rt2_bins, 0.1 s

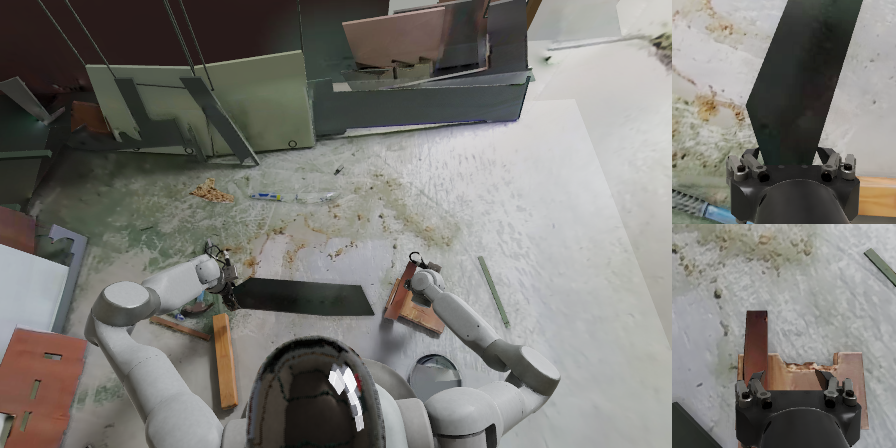R 437 -335 79, 23 -13 -96, -47 -88 0, 71. L 453 310 80, 1 -12 -99, -97 -24 2, 80. Camera 35 -21 1541, 42 -2 -91, -6 -100 -1

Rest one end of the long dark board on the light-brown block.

0 125 117 128 128 128 128 65 120 133 130 130 127 132 154
